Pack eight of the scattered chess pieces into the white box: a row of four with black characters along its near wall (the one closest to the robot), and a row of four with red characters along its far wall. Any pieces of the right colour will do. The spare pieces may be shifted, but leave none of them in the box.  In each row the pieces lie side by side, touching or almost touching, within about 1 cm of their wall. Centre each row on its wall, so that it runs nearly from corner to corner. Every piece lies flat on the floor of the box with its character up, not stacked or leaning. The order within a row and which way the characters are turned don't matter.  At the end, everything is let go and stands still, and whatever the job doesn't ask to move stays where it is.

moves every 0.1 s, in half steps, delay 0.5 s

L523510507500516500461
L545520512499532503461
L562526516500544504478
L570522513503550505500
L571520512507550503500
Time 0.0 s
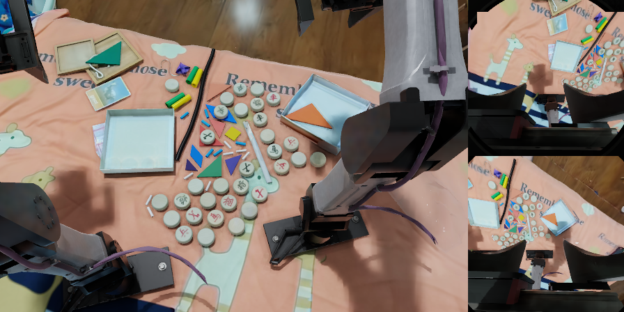C564 R540601363492589545597497522087 L416603334489590543596499526087

L570522513507552503500
L568526511506552501500
L567528510506552501500
L567528510506552501500
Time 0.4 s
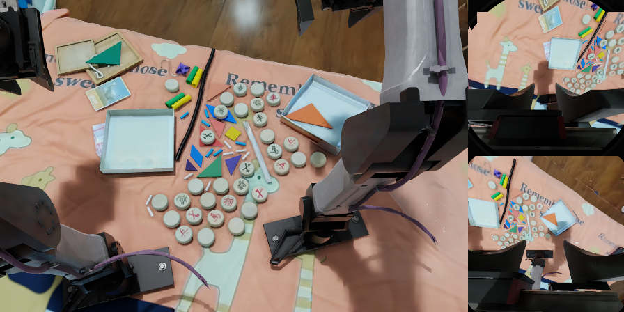C564 R540601363492589545597497522087 L422608336495591540599500512049

L567528510506554501500
L566530511506554501500
L565532509506554501500
L565532509506554501500
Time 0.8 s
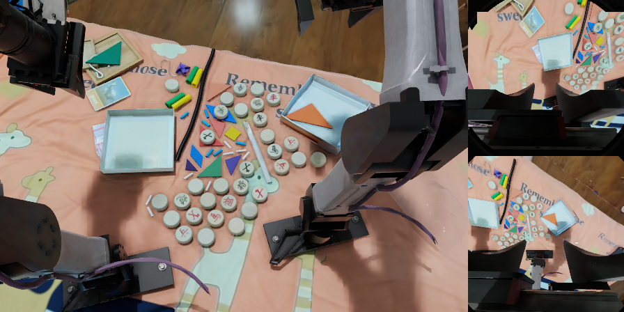C564 R540601363492589545597497522087 L433614339504591540599502485049

L564534507504554500500
L563536510504554500500
L563540510503554501500
L563546510500554500500
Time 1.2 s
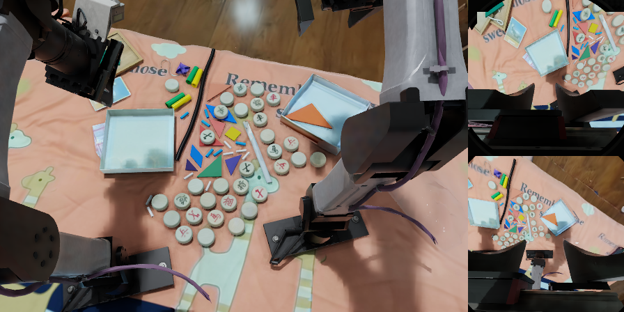C564 R540601363492589545597497522087 L443622341513592537591503459049

L563550510498554501500
L560550509499554498500
L560550509499554498500
L560550509499554498500
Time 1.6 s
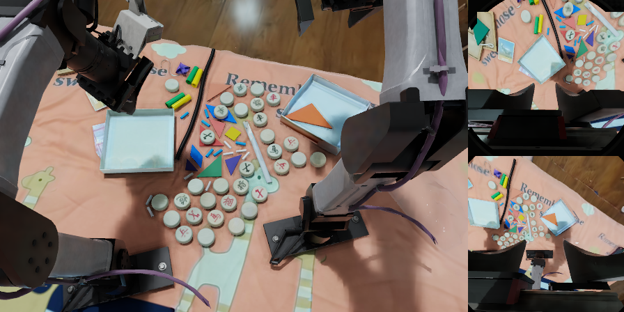C564 R540601363492589545597497522087 L452628343521592534577506436049

L562552508500556500500
L561552507499556498500
L560552505499556498500
L559552508499554498500
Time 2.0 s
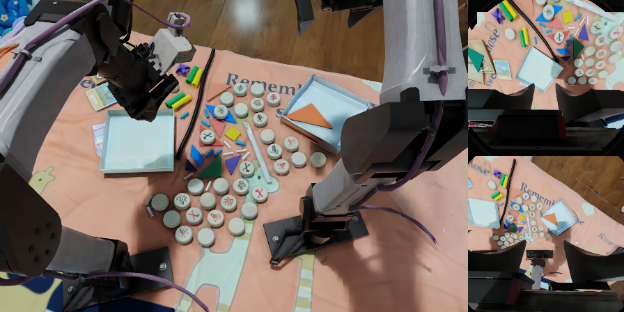C564 R540601363492589545597497522087 L461636345528592526557506418049

L558554506499556498500
L558554506499556498500
L555554505499556498500
L543536504501540497500
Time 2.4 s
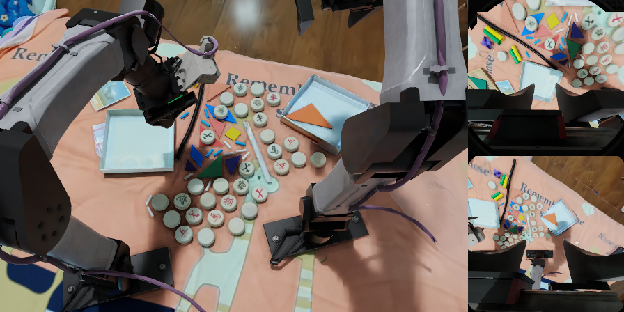C564 R540601363492589545597497522087 L469645346532593517533506406049

L538530504501536494500
L538526507501534494500
L539532506500534496500
L533520508501526494500
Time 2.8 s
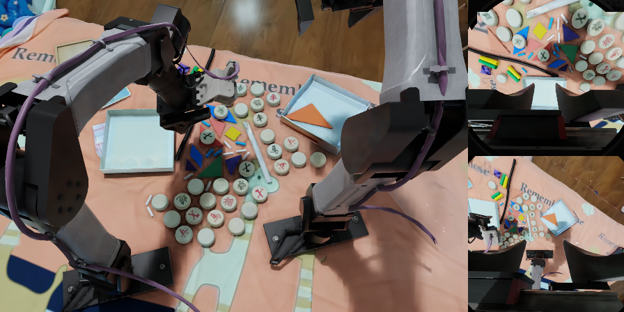C564 R540601363492589545597497522087 L477654347533594506506504400049

L530512510503522493500
L528508511505520492500
L530510510503520493500
L529510508501518494500
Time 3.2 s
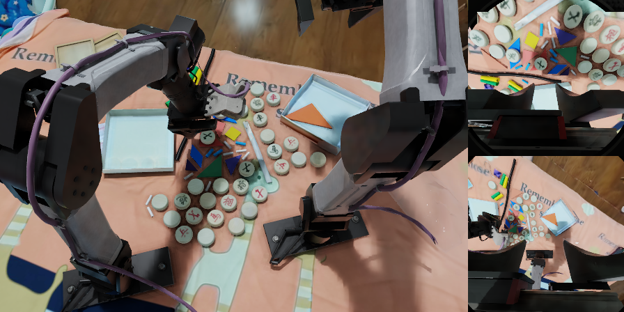C564 R540601363492589545597497522087 L481661347532595499488503401049

L527510509501518494500
L528508511503516493500
L527506514503516493500
L527500514505512492500
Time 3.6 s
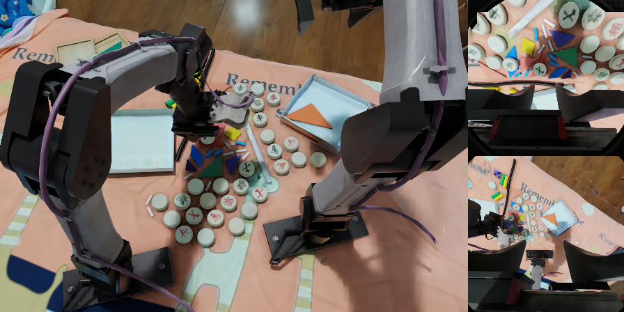C564 R540601363492589545597497522087 L483665348531595495477502403049

L525496513502508492500
L522492512504506491500
L522490512502504492500
L519490512502504492500
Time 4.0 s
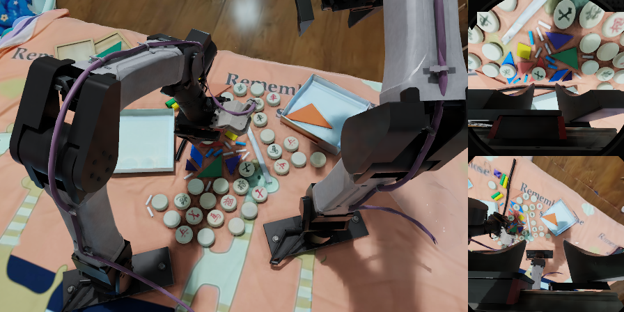C564 R540601363492589545597497522087 L484668347530595492470501405049

L519490512502502492500
L519490512502502492500
L518490510503502493500
L518490510503502493500
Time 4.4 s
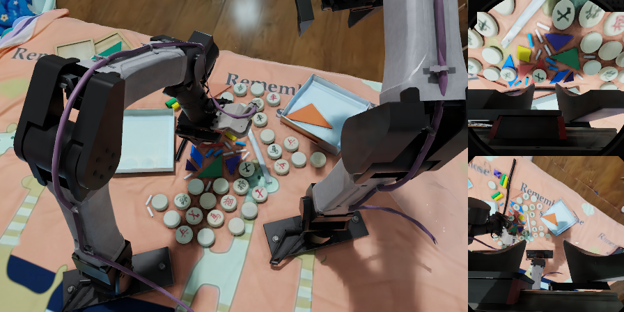C564 R540601363492589545597497522087 L485669347530595491467501406049

L518490510503502493500
L518490510503502493500
L518490510503502493500
L518492510503502493500
L514494508
L507498503
L504500502
L504500502
L504500502
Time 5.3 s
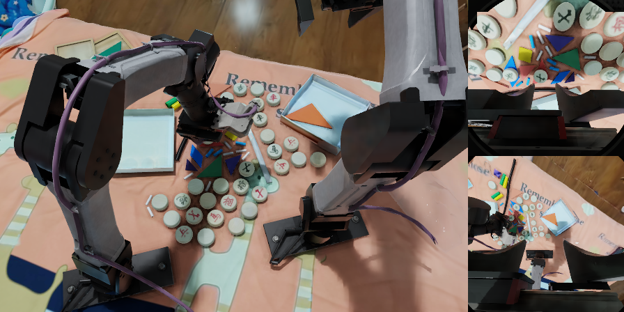C564 R540601363492589545597497522087 L486668348531595491466503406049

L504500502
L504500502
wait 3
L504506507502500499500
L508512514506502499500
L506520510503502501500
L500526500497500502500
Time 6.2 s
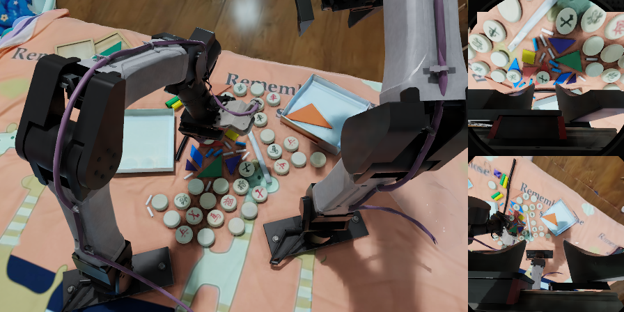C564 R540601363492589545597497522087 L487668349533594492466504406049

L497526495493500504500
L495524496495500503500
L496520498
L496518498497500502500
L496516493
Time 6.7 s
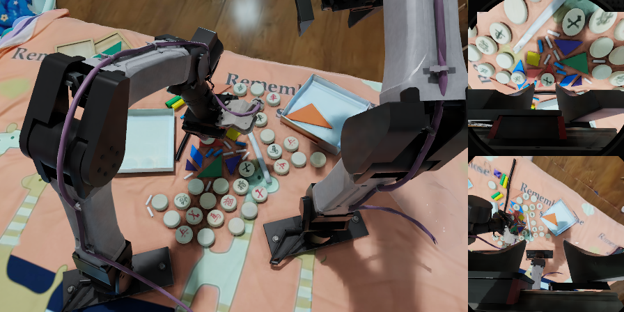C564 R540601363492589545597497522087 L489670351534594494465507407049

L496516493495500503500
L495514496
L496512498
L496510498
